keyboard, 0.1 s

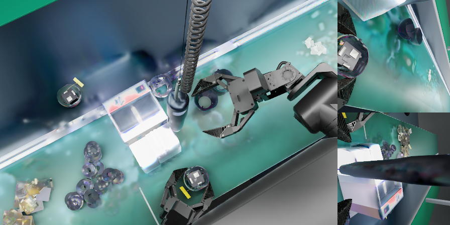R 59 786 178, -86 44 -25, -27 0 96, 95. L 86 926 35, 46 49 74, 85 0 -53, 71. Camera 948, 0 97 23, 100 0 0

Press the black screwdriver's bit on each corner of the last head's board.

R> a12 f7 s4 x25 L> x24
